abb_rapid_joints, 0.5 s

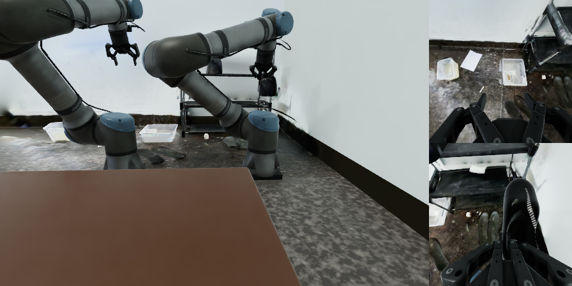R joints 30 -142 125 -90 -66 -52, 313 -330 348, 50 -4 -86, -8 -100 0, 11. L joints 73 -126 111 -100 -81 -18, 372 341 431, 48 1 -88, 3 -100 0, 88. Camera -869 -54 392, 96 -4 -29, -4 -100 0
T_ROB_R: MoveAbsJ [30.4,-142.5,125.3,-89.5,-66.1,-51.7], vmax, fine, tool0;
T_ROB_R: g_MoveTo 10.7;
T_ROB_L: MoveAbsJ [72.5,-125.8,110.7,-100.4,-80.9,-17.5], vmax, fine, tool0;
T_ROB_L: g_MoveTo 87.6;

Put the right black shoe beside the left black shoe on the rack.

T_ROB_R: MoveAbsJ [52.0,-128.5,107.7,-92.4,-66.6,-41.7], vmax, fine, tool0;
T_ROB_R: g_MoveTo 0.0;
